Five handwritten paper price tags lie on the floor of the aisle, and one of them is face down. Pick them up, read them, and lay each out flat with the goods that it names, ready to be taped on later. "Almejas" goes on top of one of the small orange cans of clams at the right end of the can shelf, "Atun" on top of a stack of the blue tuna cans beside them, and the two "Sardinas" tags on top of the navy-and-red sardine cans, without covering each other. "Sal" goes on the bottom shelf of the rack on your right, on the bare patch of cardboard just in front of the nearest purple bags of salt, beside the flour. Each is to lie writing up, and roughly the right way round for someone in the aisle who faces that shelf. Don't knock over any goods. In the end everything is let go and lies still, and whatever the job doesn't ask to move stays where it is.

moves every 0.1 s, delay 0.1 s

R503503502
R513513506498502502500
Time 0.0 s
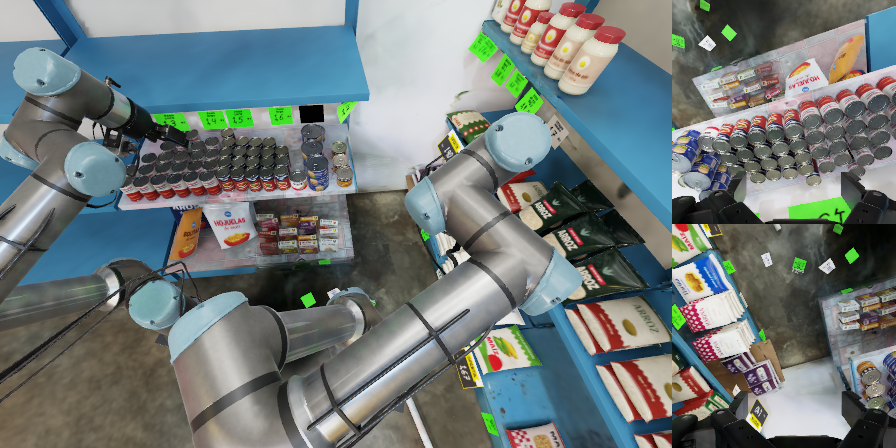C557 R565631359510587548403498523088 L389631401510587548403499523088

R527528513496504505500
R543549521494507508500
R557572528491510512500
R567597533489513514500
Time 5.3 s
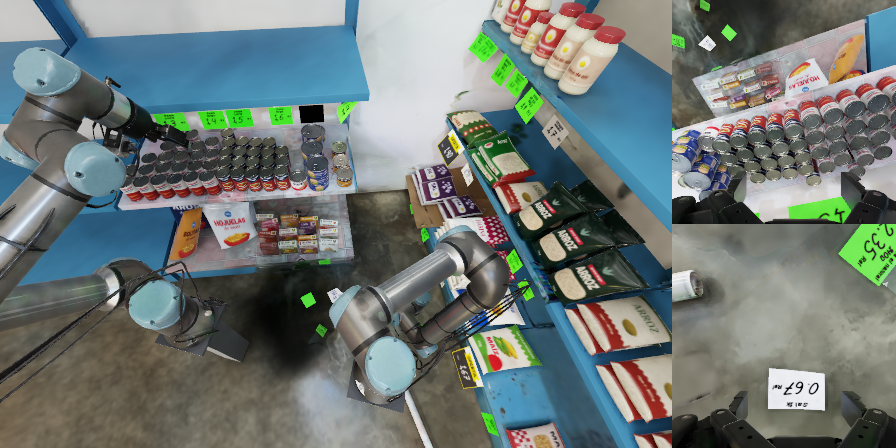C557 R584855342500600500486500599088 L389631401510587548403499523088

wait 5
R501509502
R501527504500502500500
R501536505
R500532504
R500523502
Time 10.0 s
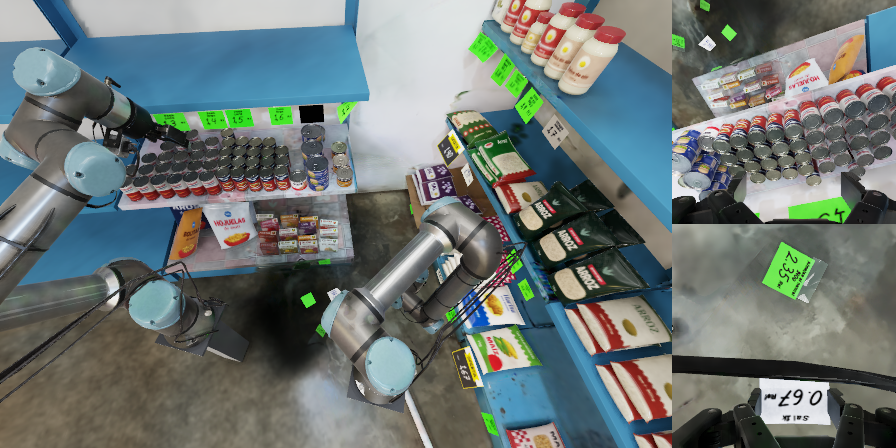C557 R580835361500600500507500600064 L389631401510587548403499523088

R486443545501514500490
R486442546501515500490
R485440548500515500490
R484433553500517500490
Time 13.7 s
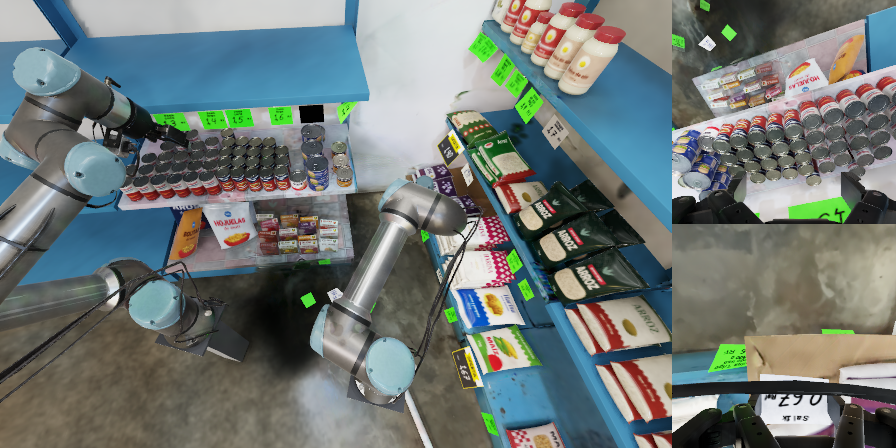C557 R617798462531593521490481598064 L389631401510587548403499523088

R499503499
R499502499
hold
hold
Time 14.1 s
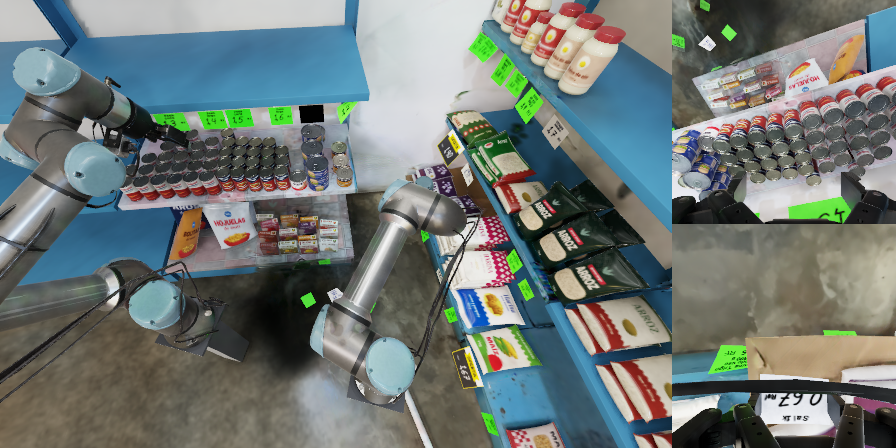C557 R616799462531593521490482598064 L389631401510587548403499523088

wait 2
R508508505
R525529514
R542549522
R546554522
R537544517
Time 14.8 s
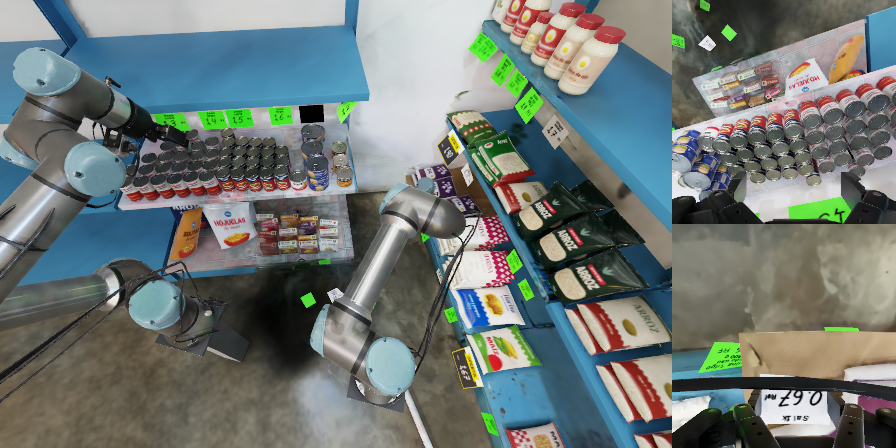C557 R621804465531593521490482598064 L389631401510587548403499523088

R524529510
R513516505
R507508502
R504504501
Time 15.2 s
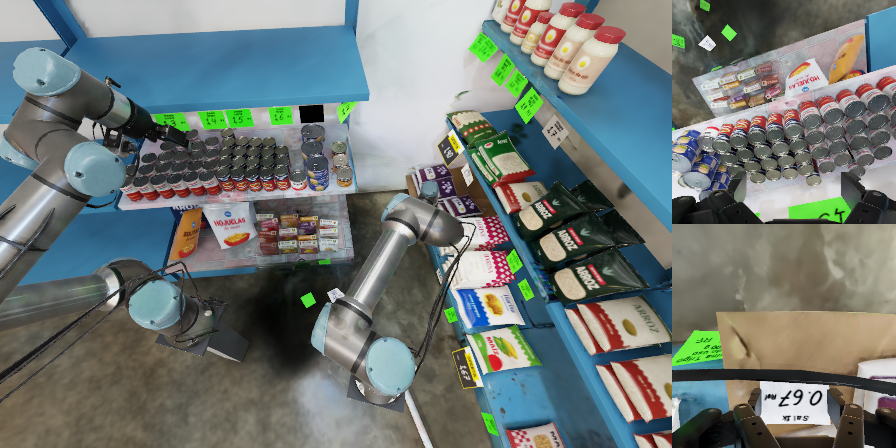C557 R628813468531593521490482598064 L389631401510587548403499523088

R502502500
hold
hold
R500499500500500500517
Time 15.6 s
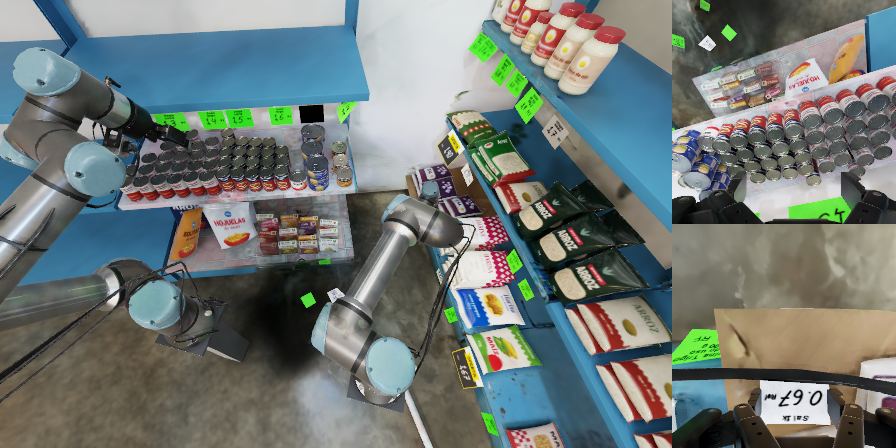C557 R628814468531593521490482598064 L389631401510587548403499523088

R500498500500500500517
R500498500500500500517
R500499500500500500517
R500499500500500500507
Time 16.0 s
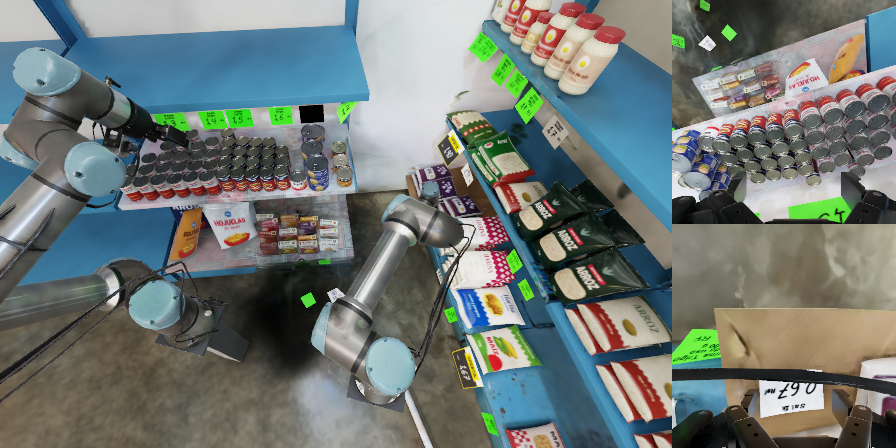C557 R629814468531593521490482598077 L389631401510587548403499523088

hold
R500498501
R500498501
hold
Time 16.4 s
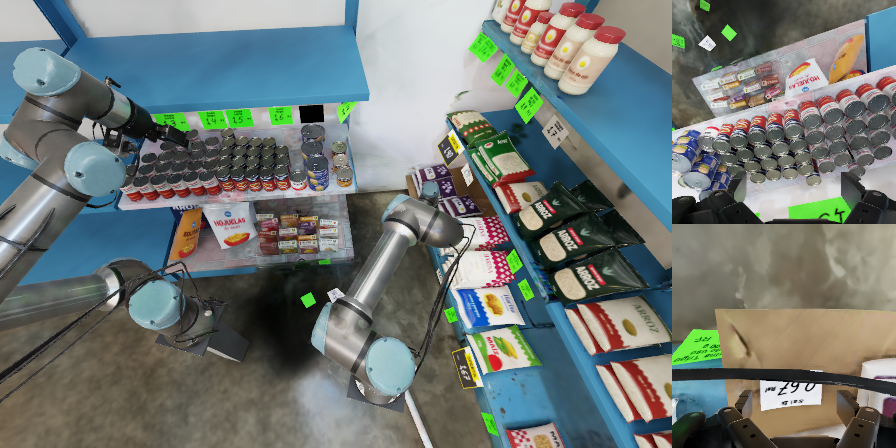C557 R628814468531593521490482598081 L389631401510587548403499523088

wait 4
R497500500500499500500
R487498498499497500500
R473496496499493500500
R455492493498489500500
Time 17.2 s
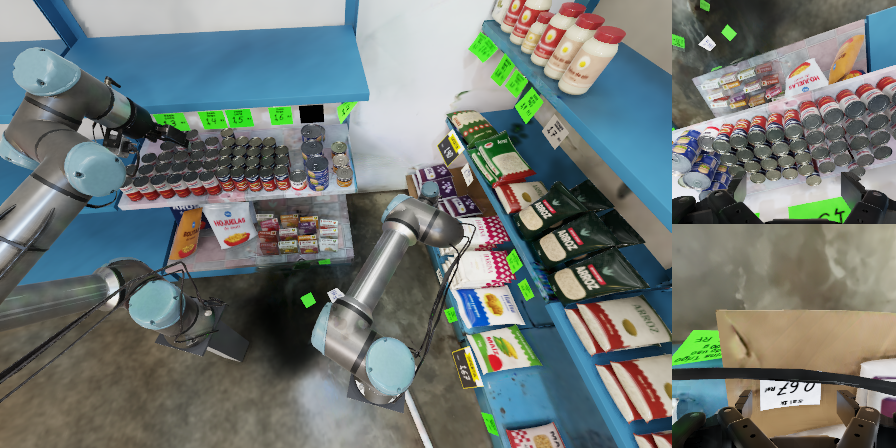C557 R627813467531593521489482598081 L389631401510587548403499523088

R436489487496484500500
R418485480495480501500
R403481471494476501500
R391477461494473501500
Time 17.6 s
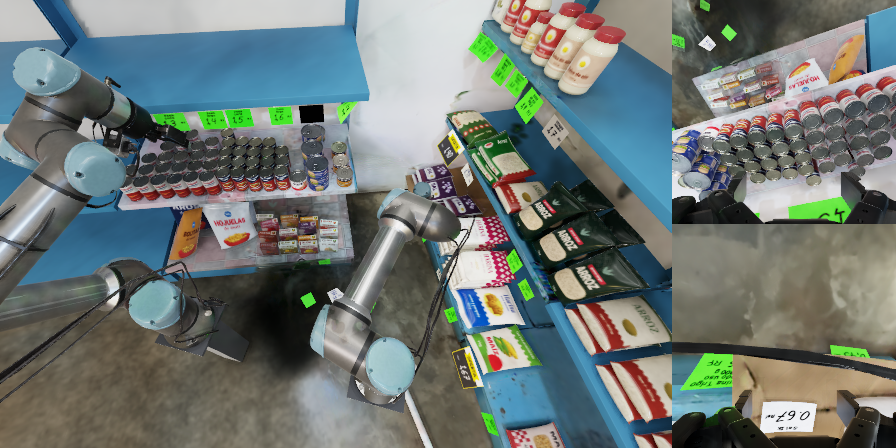C557 R614811465528594521478485596081 L389631401510587548403499523088

R381473450493471501500
R407478458495477500500
R404475449495476500500
R401472440495475500500
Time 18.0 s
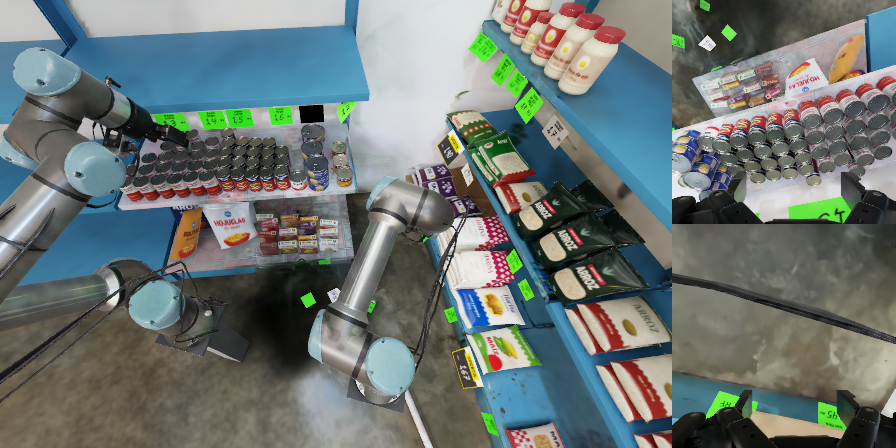C557 R588805455522595522457489590081 L389631401510587548403499523088

R394468427494473501500
R416474439495478501500
R415472432495478501500
R418471427495478500500
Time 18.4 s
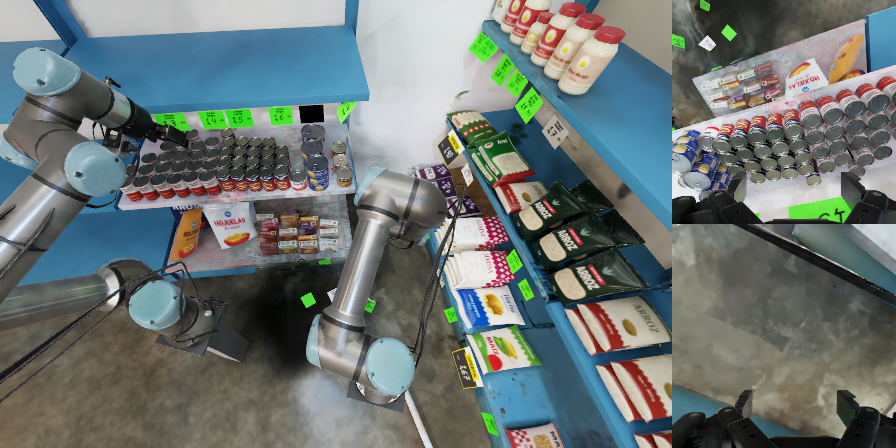C557 R565799440517596522440493580081 L389631401510587548403499523088

R417469420495477500500
R420469417496477500500
R429471422496479500500
R442475432497482500500
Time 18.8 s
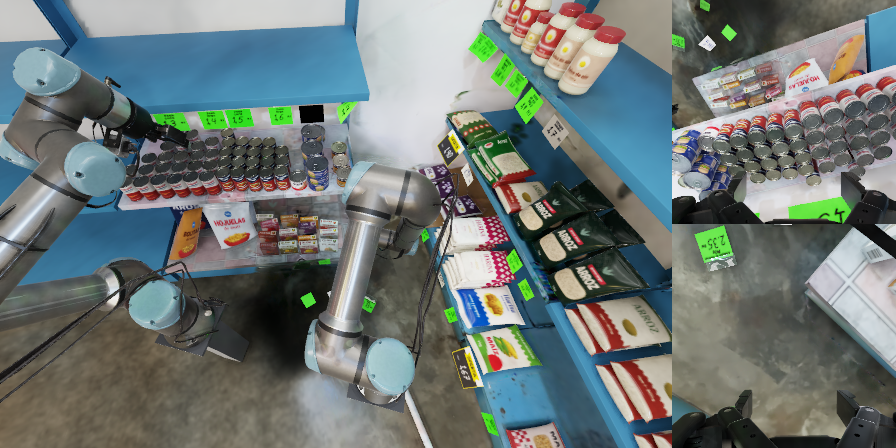C557 R545792422513597521426496567081 L389631401510587548403499523088

R458481449498487500500
R474488467499491500500
R485493481499495500500
R493497490
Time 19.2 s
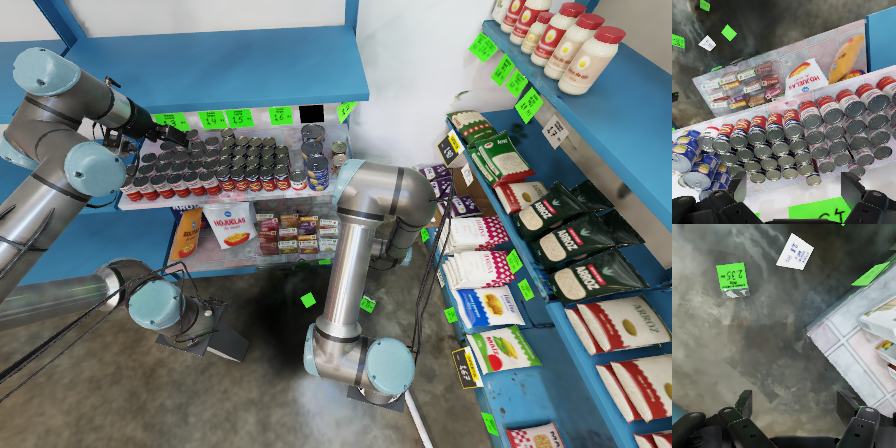C557 R534787409511597520419497558081 L389631401510587548403499523088

R496498495
R498499498
hold
hold
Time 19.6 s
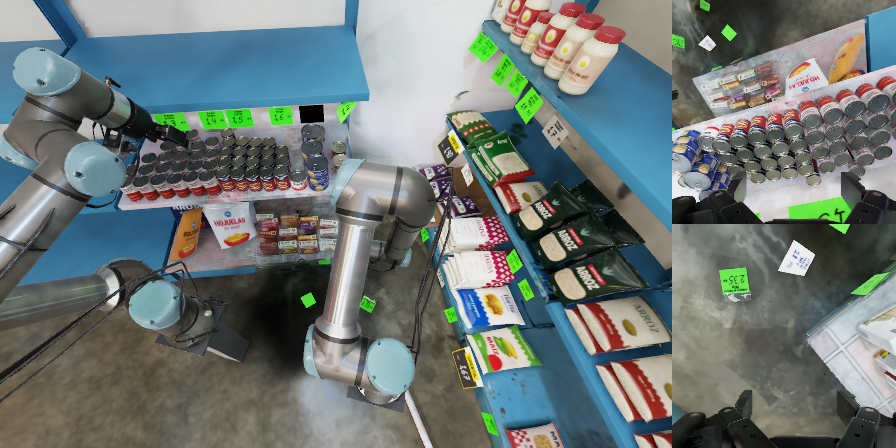C557 R532786407511597520418497557081 L389631401510587548403499523088

R495506498
R481522491499500502500
R460547478498500503500
R436575459496499505500
R415599437494499506500
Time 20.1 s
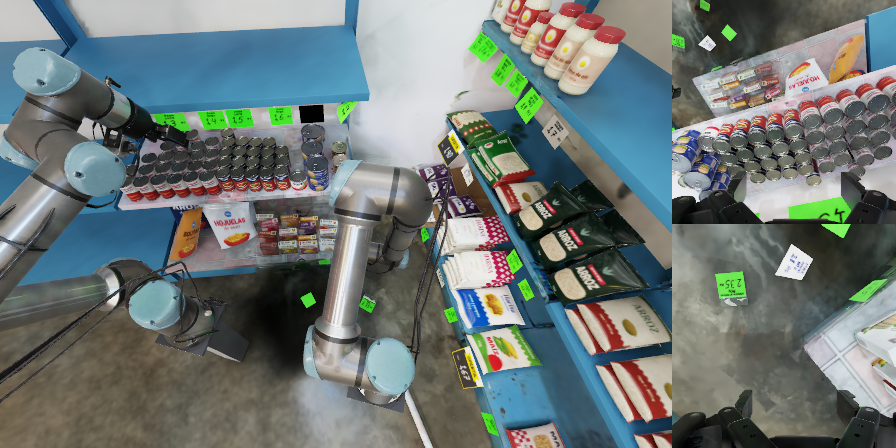C557 R528791405509598519418497557081 L389631401510587548403499523088

R428584445495499505500
R420595424493499505500
R442570441495500503500
R434583417493500504500
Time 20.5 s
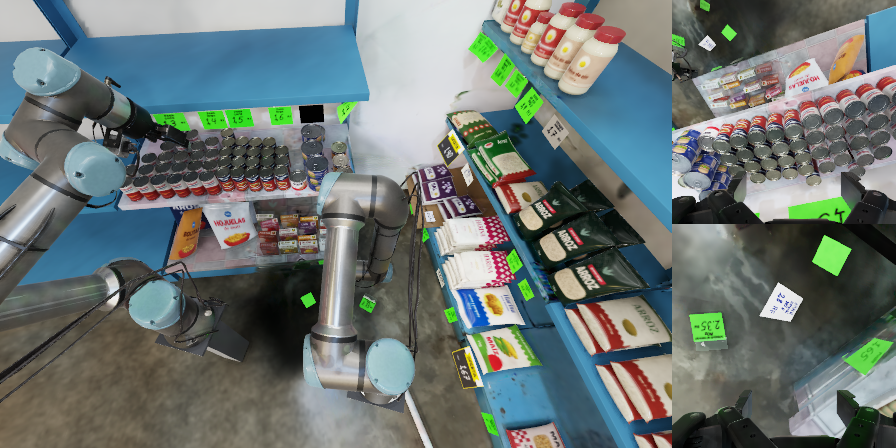C557 R509812391505599515417496556081 L389631401510587548403499523088

R452563434495500503500
R445575408493500503500
R460557428495500502500
R456567404494500502500
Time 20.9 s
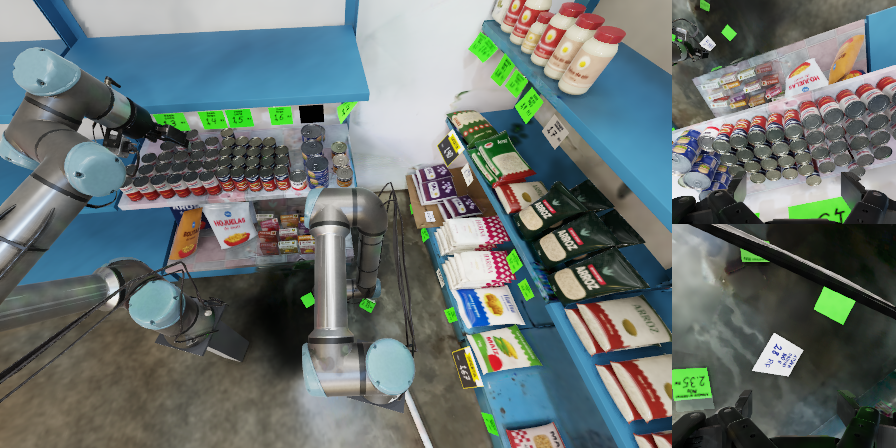C557 R495829373502599510417496556081 L389631401510587548403499523088

R459570387493500502500
R468556406494500502500
R473554399494500501500
R481546407494500501500
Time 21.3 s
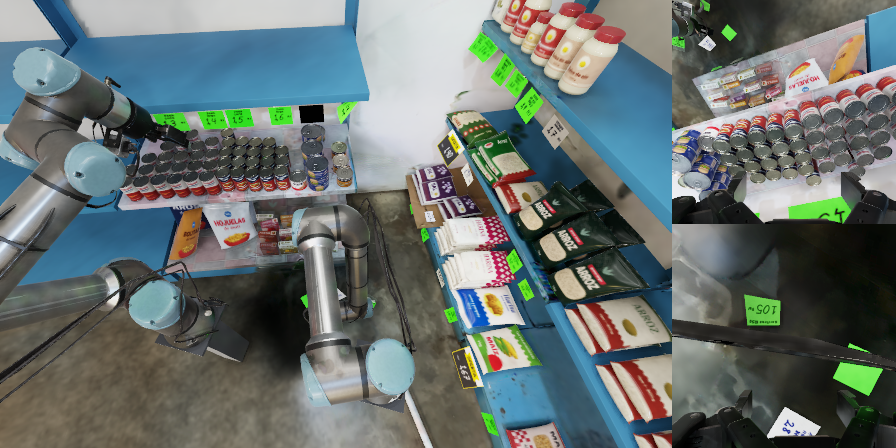C557 R485844350500600505417498556081 L389631401510587548403499523088

R487537421495500500500
R492526444497500500500
R496516465
R498509481
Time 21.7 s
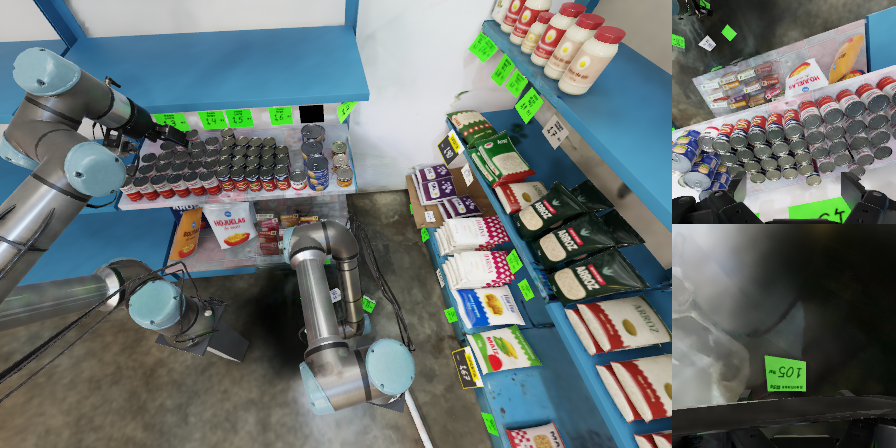C557 R482853331500600501417500556081 L389631401510587548403499523088

R499505491
R500503495
R500502498
hold
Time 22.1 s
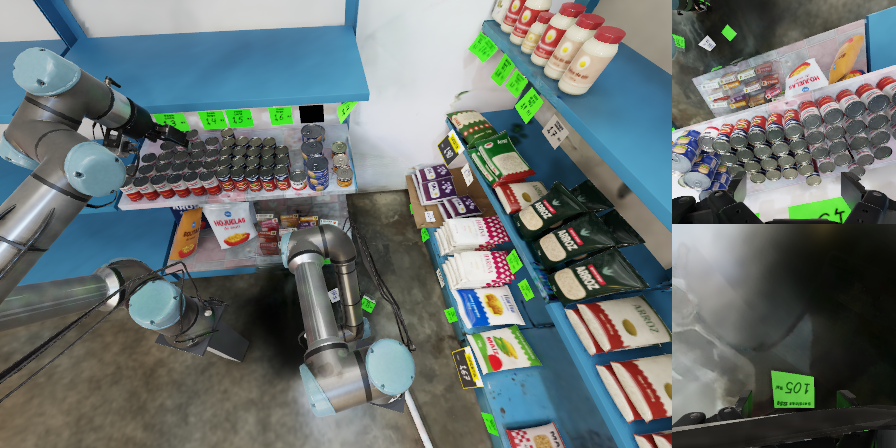C557 R481855328500600500417500556081 L389631401510587548403499523088

hold
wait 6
R500508502
R500524504
R500532505
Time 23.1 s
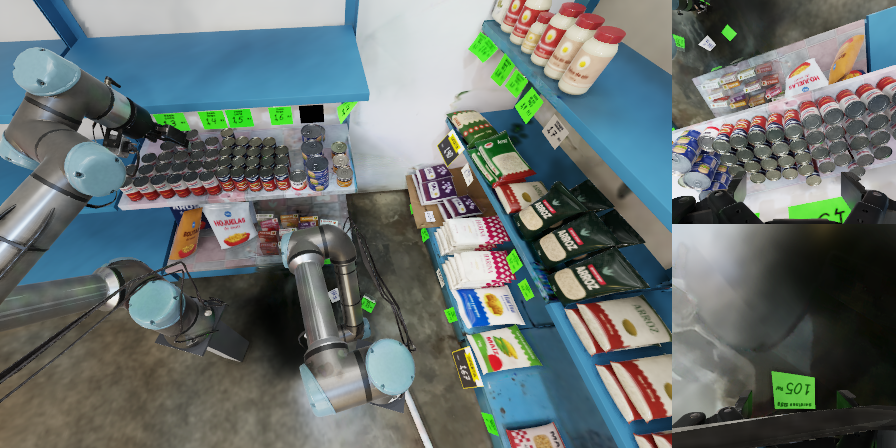C557 R481856328500600500417500556081 L389631401510587548403499523088

R501529502
R501521500
R501513499
R501507498
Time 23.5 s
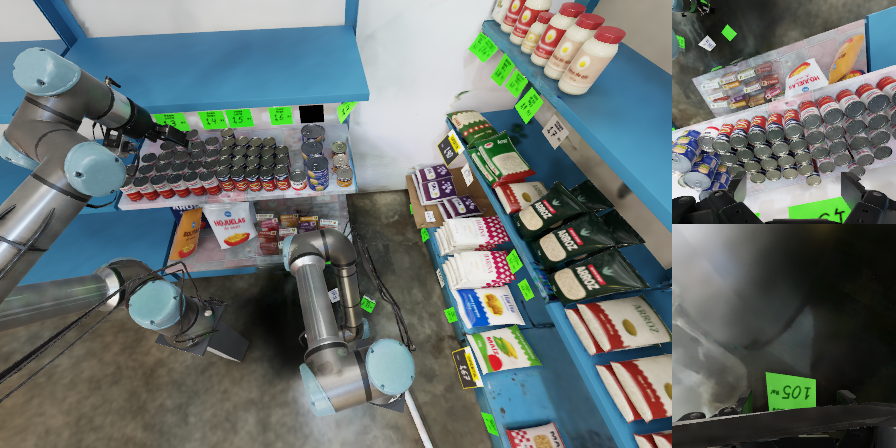C557 R481862329500600501417500556081 L389631401510587548403499523088

R501504498
R500502498
R500501498
hold
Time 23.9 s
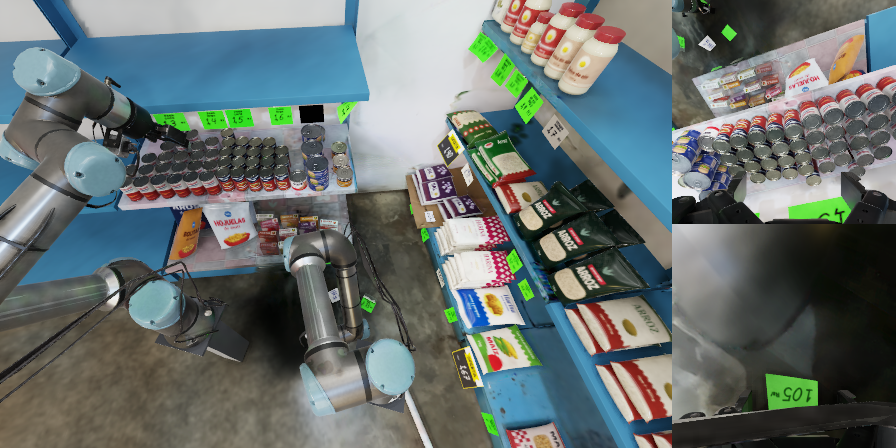C557 R481863329500600501417500556081 L389631401510587548403499523088

hold
hold
hold
hold
R500500500
R500501500
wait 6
R500500500500500500465
R500500500499500500465
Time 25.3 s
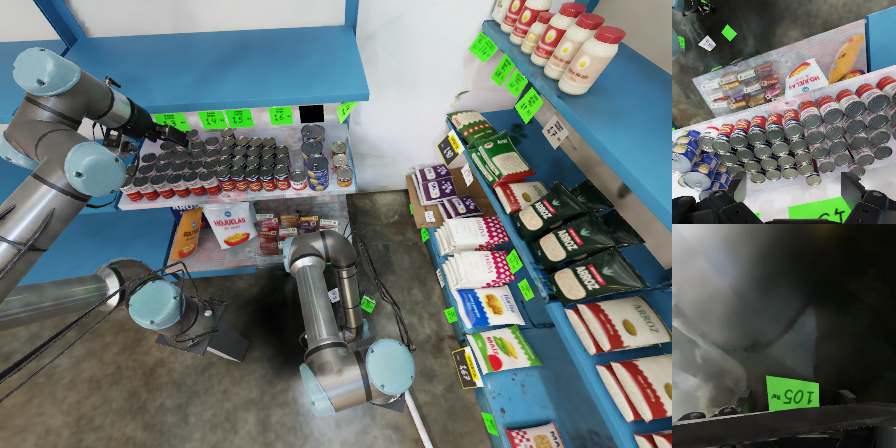C557 R481863329500600500417500556081 L389631401510587548403499523088

R500500500499500500465
hold
R500499501500500500480
R501499501500500500494
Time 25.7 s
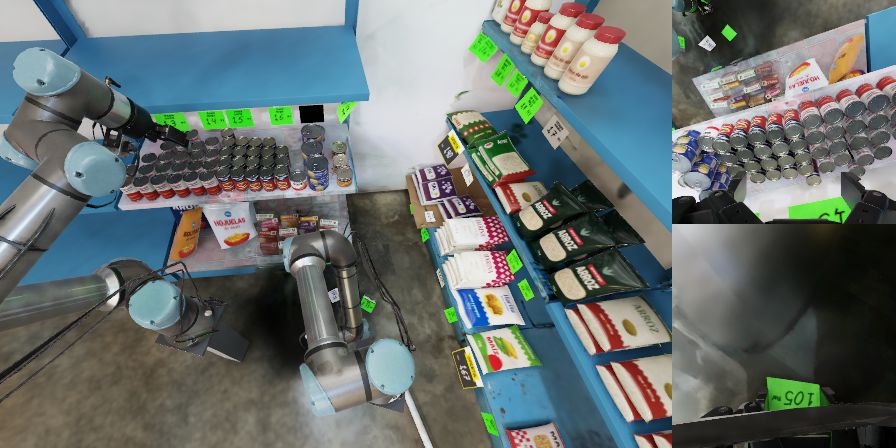C557 R481863329500600500417500556049 L389631401510587548403499523088

R500500500
R500500500
hold
hold
hold
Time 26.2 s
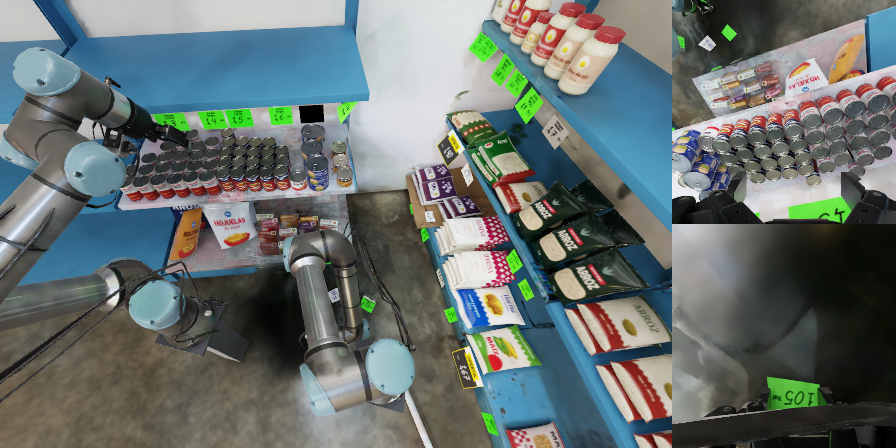C557 R481863328500600500417500556047 L389631401510587548403499523088

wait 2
R496479511500498501493
R493459522500496501493
R489439533500494501493
R487426540500492501490
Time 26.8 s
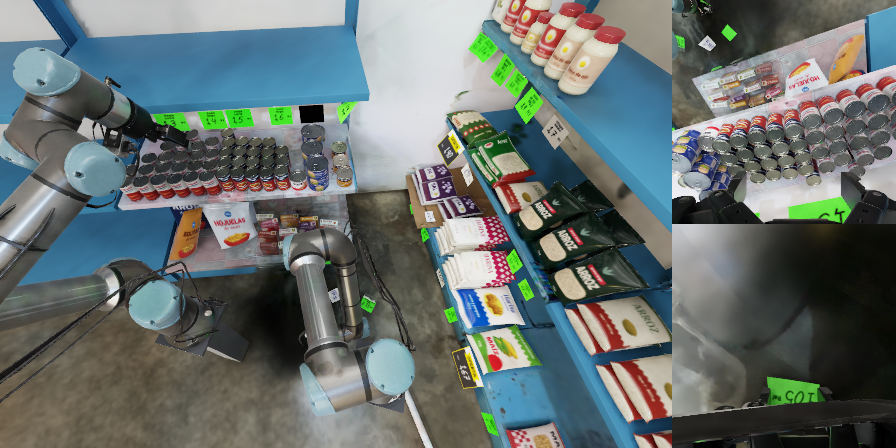C557 R481860331500600500416500555047 L389631401510587548403499523088

R486419543501491501490
R489436533501492500490
R489435533501492500490
R488433534501491499490
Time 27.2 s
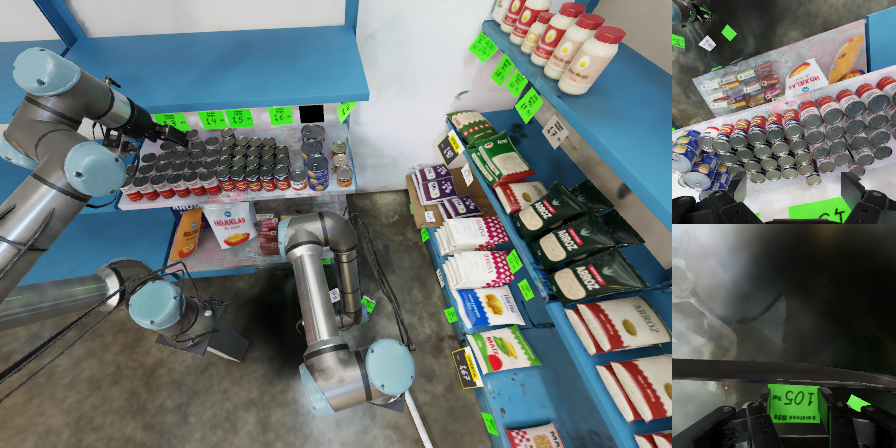C557 R478842340499600500413499549047 L389631401510587548403499523088

R487426538501489498490
R485420541501488497490
R488437532501490498490
R487435532501490497490
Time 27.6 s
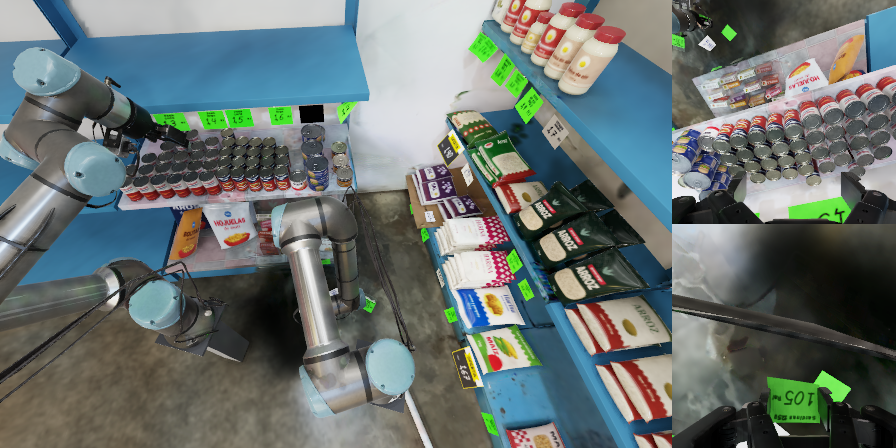C557 R474826349500600501409499541047 L389631401510587548403499523088

R487433533502490497490
R485427537503488497490
R483421541504488497490
R487437532503490497490
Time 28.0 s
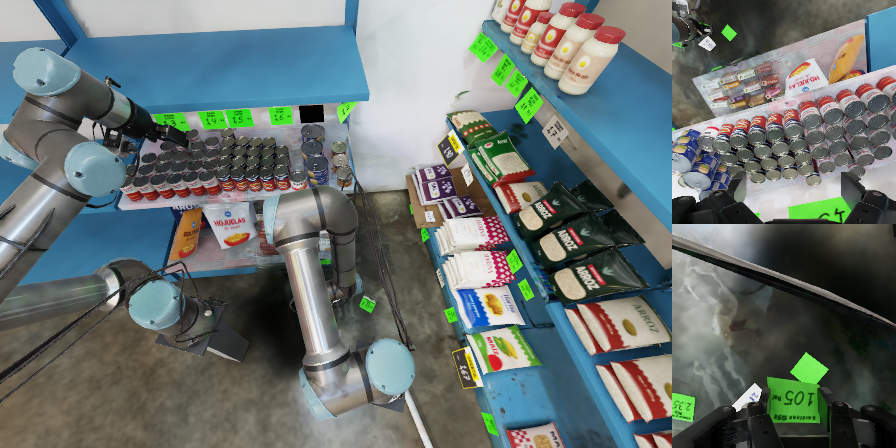C557 R471810358502600503406501533047 L389631401510587548403499523088

R486435533504490497490
R485433534505490497490
R482426538506489498490
R481420541507489498490
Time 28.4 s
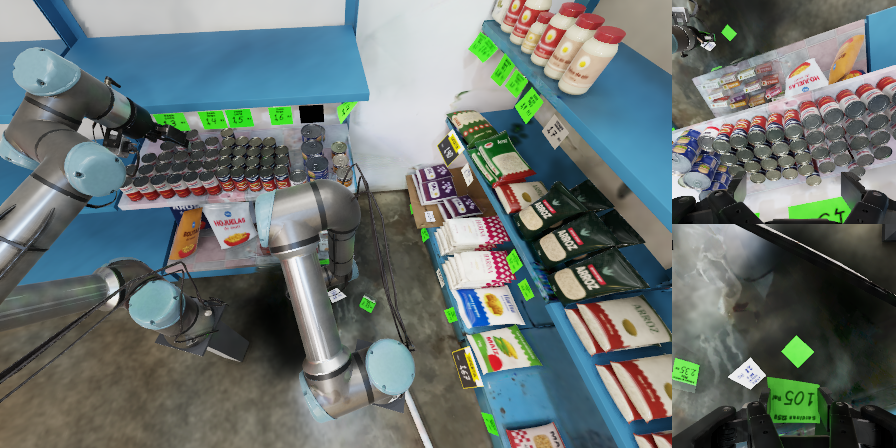C557 R468794366504600506403502525047 L389631401510587548403499523088

R485437532506491498490
R484435533507491498490
R484433533507491499490
R482426537509491499490
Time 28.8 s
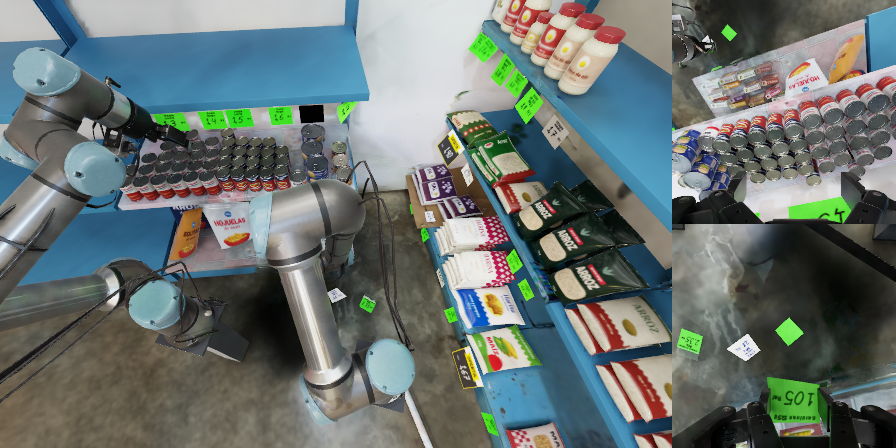C557 R464778375505599512402503517047 L389631401510587548403499523088

R481419539510490499490
R485436530508493499490
R485433531508493499490
R485430531509493500490
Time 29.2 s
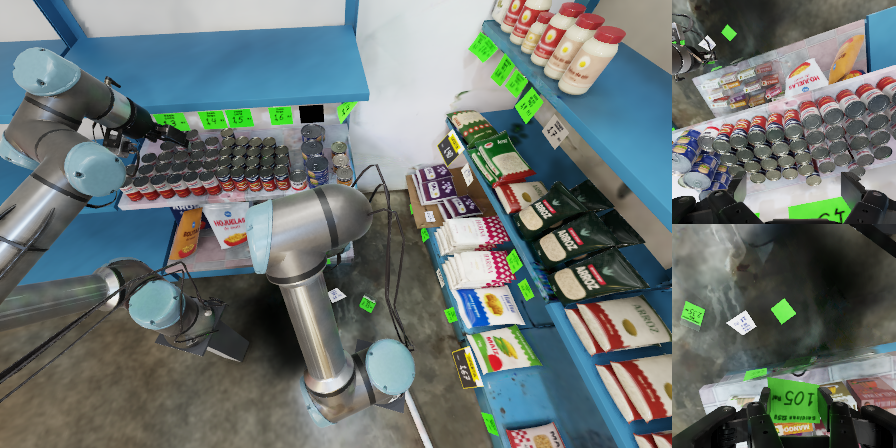C557 R459761384504598519401502510047 L389631401510587548403499523088

R484423534510492500490
R483416535511492500490
R487434527509494500490
R487432527510494500490
